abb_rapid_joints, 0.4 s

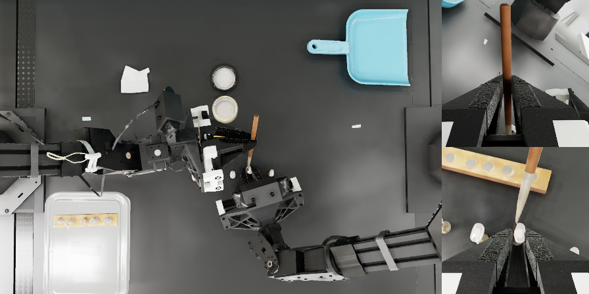R joints 25 29 16 -52 67 129, -25 -48 14, 71 21 -68, 28 -96 -1, 10. L joints 1 20 41 -9 -55 -31, 33 -45 106, 14 -98 -11, -80 -18 58, 4. Camera 1 -4 778, 3 1 -100, -1 -100 -1
T_ROB_R: MoveAbsJ [24.6,28.9,16.1,-52.5,66.7,129.2], vmax, fine, tool0;
T_ROB_R: g_MoveTo 9.8;
T_ROB_L: MoveAbsJ [0.9,20.2,41.1,-9.2,-55.0,-30.9], vmax, fine, tool0;
T_ROB_L: g_MoveTo 4.2;

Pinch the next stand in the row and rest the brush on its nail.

T_ROB_R: MoveAbsJ [24.6,28.8,16.0,-52.3,67.0,129.3], vmax, fine, tool0;
T_ROB_R: g_MoveTo 5.4;
T_ROB_L: MoveAbsJ [1.0,22.0,40.6,-8.9,-56.4,-31.3], vmax, fine, tool0;
T_ROB_L: g_MoveTo 0.0;
